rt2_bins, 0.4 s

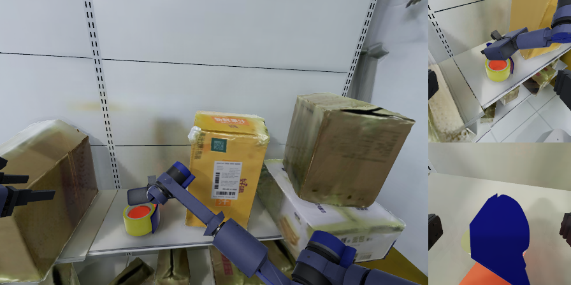R 791 73 61, 80 15 -57, 18 -98 0, 82. L 518 244 296, 68 -54 -49, -62 -79 1, 82. Base. Head -11 24. Camera 162 -11 538, 90 -19 -40, -18 -98 6

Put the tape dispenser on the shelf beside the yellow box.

0 125 128 132 128 129 127 0 128 127 128 129 128 128 0 128 128 128 128 128
